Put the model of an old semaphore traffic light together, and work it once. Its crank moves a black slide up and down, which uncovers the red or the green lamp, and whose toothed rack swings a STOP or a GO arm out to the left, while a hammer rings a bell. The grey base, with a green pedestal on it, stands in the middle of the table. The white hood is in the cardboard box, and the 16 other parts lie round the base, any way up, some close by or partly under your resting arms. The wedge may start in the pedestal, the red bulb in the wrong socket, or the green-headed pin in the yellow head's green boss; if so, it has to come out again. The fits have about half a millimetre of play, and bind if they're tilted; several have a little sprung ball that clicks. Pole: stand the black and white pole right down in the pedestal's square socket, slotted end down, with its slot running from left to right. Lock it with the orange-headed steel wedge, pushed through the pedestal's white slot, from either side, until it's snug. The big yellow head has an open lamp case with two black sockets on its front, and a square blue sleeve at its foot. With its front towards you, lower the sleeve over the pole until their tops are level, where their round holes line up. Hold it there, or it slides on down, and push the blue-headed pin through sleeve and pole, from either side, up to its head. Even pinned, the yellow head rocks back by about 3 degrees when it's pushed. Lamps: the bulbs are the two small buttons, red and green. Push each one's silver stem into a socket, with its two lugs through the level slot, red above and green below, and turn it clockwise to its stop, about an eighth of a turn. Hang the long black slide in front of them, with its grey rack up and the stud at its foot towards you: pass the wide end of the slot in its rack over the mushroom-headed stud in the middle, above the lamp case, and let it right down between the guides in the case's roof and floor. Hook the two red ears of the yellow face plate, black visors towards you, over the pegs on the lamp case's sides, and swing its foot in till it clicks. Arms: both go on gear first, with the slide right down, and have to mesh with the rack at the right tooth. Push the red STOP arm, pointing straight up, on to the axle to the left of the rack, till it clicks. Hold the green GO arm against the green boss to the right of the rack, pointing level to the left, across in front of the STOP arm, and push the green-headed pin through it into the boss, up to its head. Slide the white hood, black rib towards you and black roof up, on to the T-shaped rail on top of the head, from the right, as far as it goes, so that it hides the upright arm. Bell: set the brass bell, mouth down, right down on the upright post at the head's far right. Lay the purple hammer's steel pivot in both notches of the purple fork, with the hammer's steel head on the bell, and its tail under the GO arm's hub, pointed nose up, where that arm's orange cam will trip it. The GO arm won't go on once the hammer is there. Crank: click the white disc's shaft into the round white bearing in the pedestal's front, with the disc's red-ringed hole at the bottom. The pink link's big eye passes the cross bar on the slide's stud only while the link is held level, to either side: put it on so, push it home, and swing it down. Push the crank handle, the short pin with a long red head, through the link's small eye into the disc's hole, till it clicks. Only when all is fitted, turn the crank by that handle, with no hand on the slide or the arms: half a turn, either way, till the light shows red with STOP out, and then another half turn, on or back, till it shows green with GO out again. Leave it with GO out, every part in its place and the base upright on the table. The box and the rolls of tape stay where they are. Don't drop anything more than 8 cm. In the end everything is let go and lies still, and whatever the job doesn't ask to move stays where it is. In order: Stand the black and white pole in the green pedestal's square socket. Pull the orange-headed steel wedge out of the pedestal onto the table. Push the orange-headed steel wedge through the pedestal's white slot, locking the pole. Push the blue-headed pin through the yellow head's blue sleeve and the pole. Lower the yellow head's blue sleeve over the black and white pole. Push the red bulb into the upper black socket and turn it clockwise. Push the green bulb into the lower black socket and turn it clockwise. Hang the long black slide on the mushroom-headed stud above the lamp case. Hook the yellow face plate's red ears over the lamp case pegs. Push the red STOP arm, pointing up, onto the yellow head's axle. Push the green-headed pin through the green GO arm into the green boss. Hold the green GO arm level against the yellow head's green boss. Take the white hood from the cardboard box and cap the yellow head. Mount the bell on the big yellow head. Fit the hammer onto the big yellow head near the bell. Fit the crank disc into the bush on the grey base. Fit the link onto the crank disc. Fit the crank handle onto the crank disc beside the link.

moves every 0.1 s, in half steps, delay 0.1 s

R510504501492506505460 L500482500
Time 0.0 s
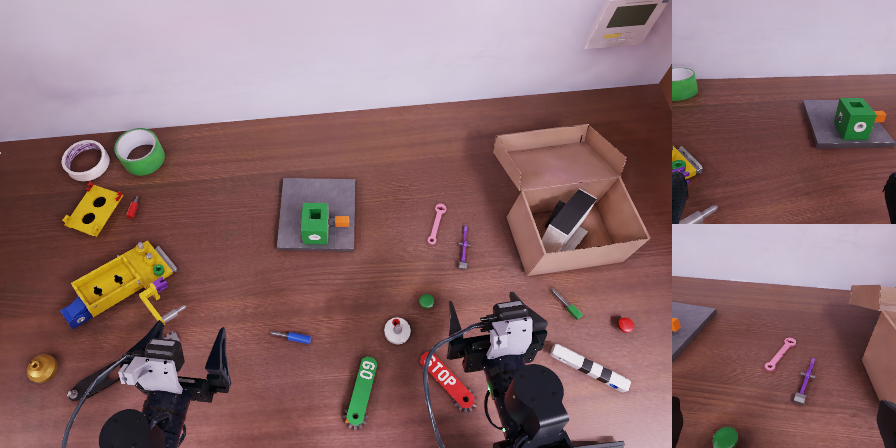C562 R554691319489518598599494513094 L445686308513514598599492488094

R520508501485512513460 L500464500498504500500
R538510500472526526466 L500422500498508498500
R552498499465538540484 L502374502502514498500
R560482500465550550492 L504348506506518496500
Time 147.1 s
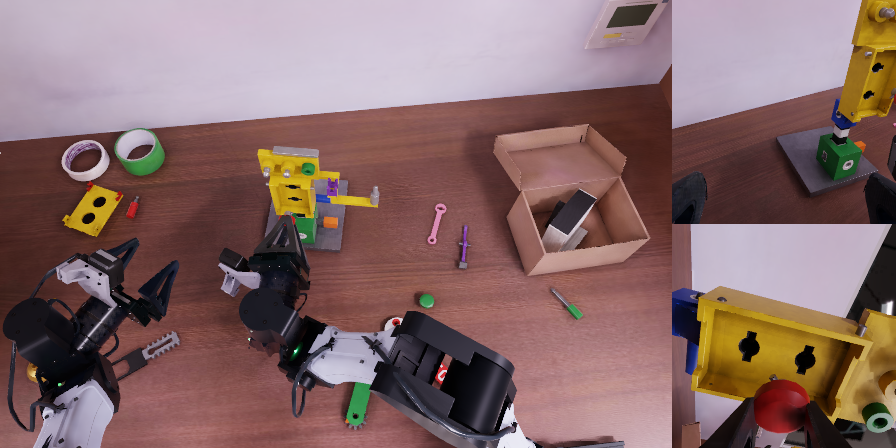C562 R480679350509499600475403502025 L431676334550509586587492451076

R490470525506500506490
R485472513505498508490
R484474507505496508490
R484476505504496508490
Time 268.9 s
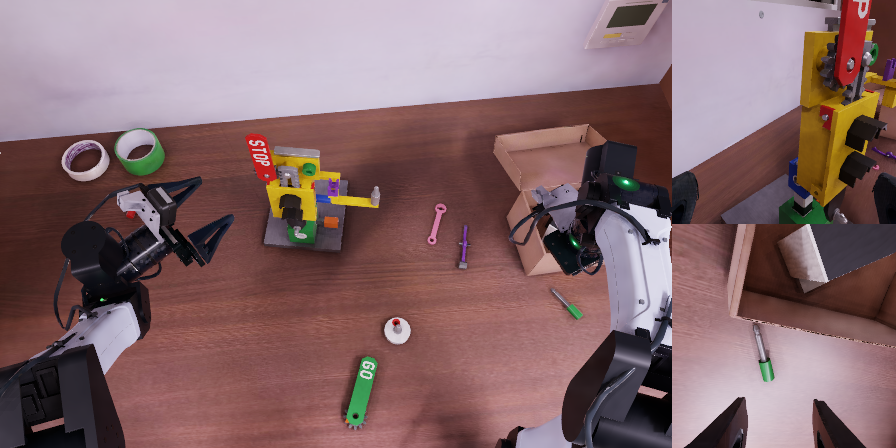C562 R598696336520597516588475540033 L453670353576499565565498424084

R505556454494478532500
R513560445494478534500
R499552456494478530500
R488552465498478530500
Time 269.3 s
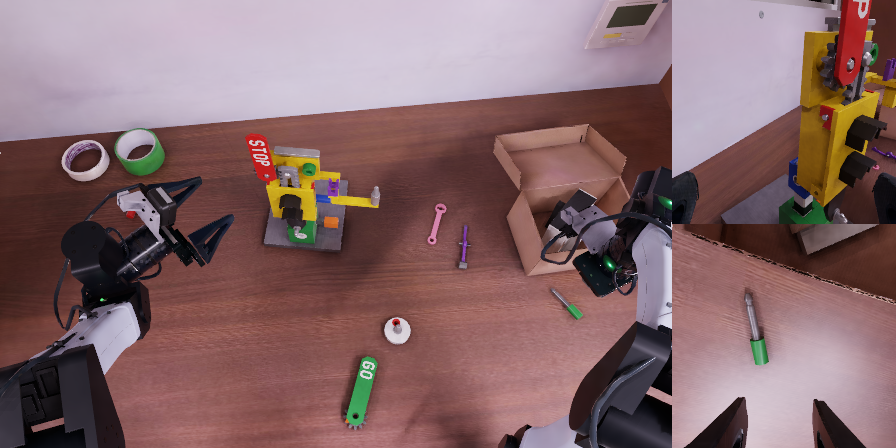C562 R607702329509599514589485543033 L453670353576499565565498424084

R482552471502480528500
R482552471502482526500
R476546472503484524500
R471540480503484522500
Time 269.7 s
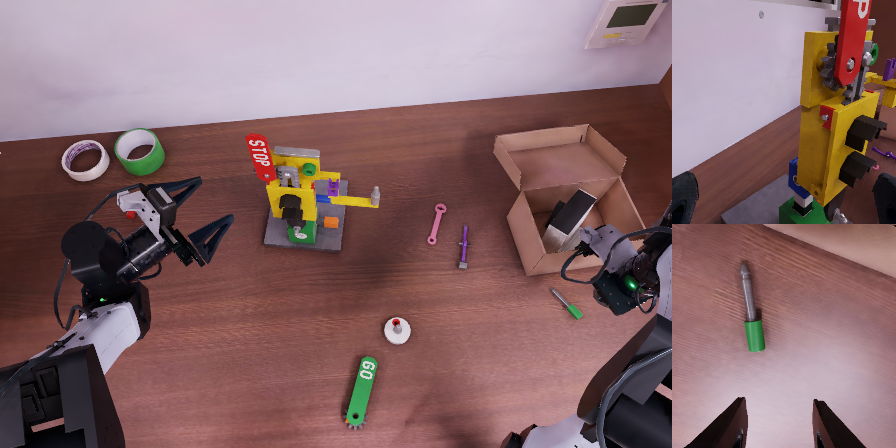C562 R611707325502599516588491546033 L453670353576499565565498424084

R467534484503486520500
R463534490501488518500
R460534494501488516500
R460534494501490516500
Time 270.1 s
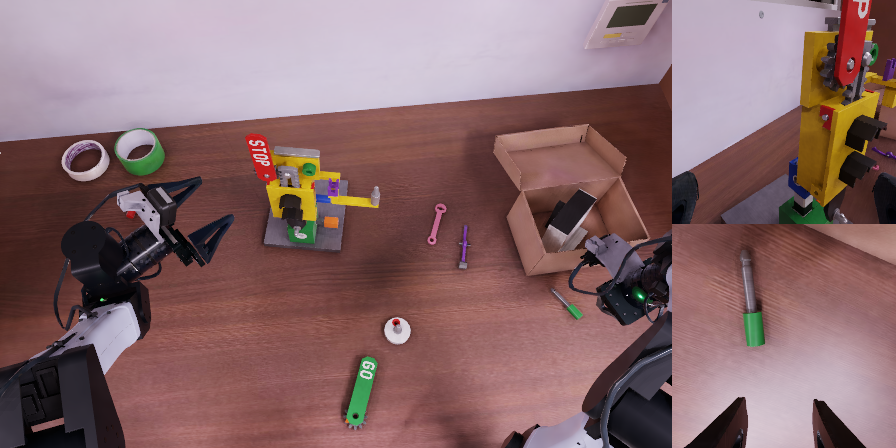C562 R612710324498598517587493549033 L453670353576499565565498424084

R460536492499492516500
R460536492499492516500
R460532494499492514500
R460526494499494514500
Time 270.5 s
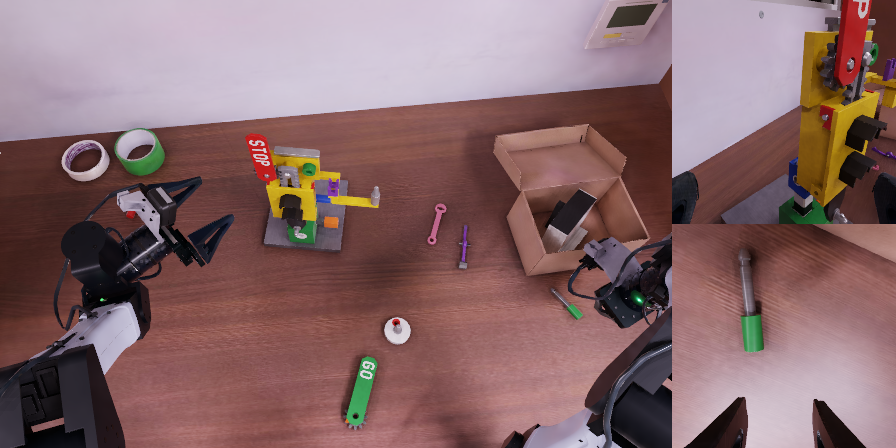C562 R612713323497598518587494549033 L453670353576499565565498424084

R460520494499494514500
R460518494499494514500
R458518493499494514500
R458518493499494512500
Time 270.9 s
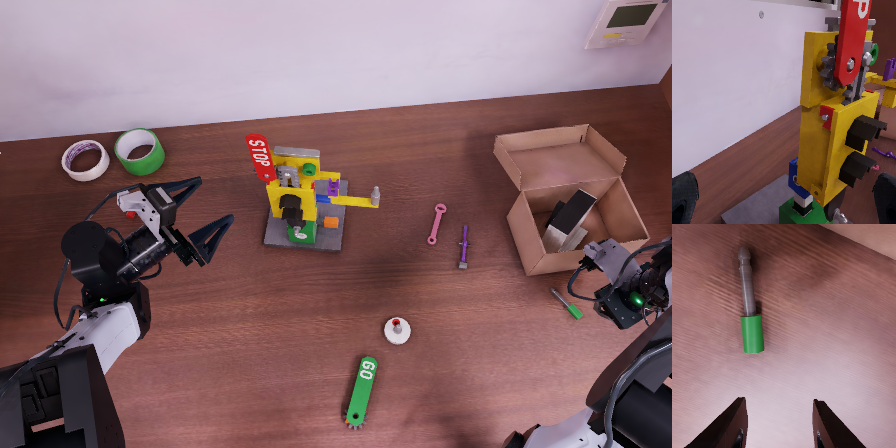C562 R612714323495598517587496550033 L453670353576499565565498424084

R466512498499494510500
R480504501502496506500
R486498505
R490498503
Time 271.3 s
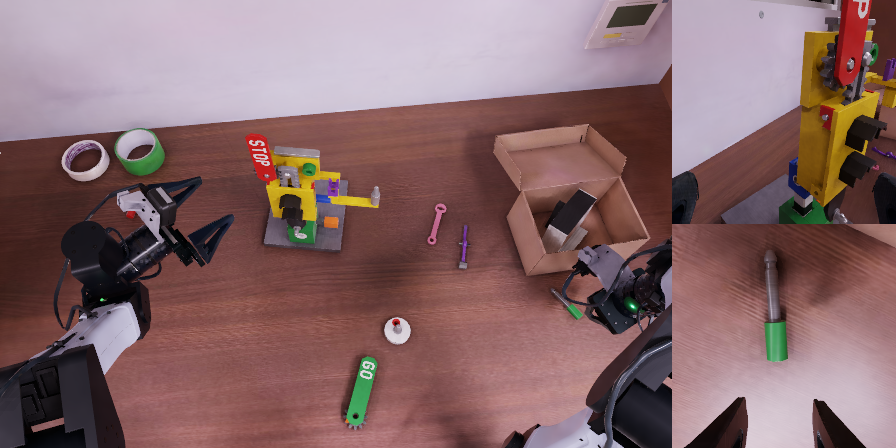C562 R609716322490598517586500550033 L453670353576499565565498424084

R494498502
hold
hold
hold
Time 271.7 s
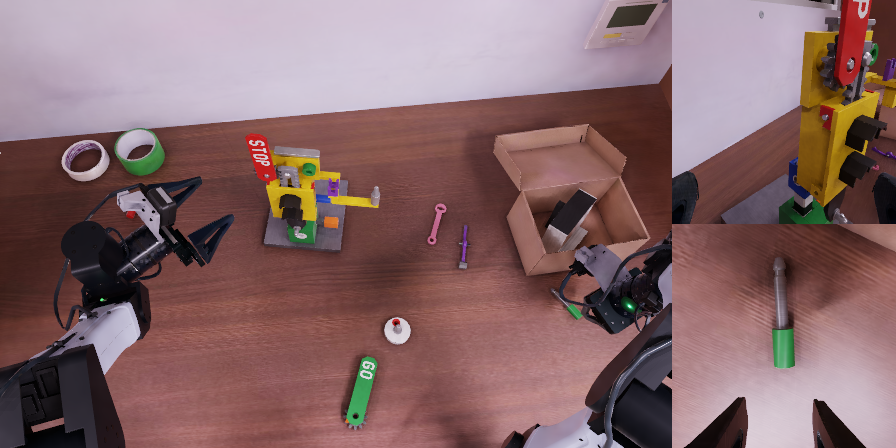C562 R608716322490598517586500551033 L453670353576499565565498424084

hold
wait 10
R498512504500494498500
R494526508500488498500
R493536510500488500500
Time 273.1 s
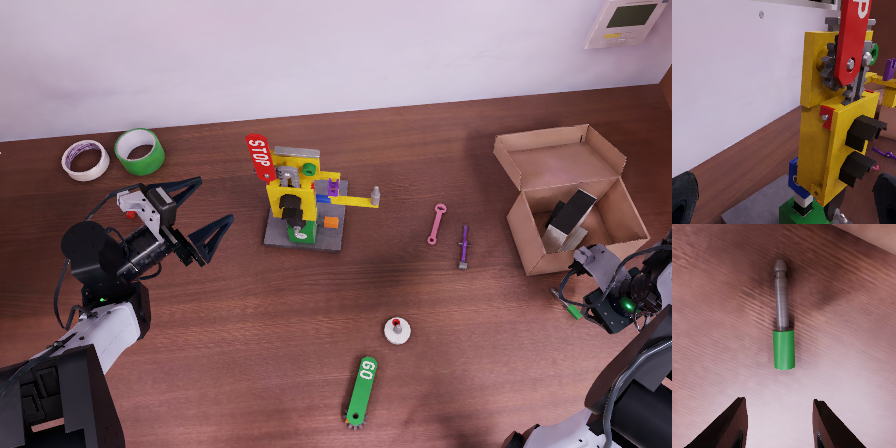C562 R607716323490598518585499552033 L453670353576499565565498424084

R494544506498490502500
R496538502496494502500
R494534496494498504500
R498524496494500504500
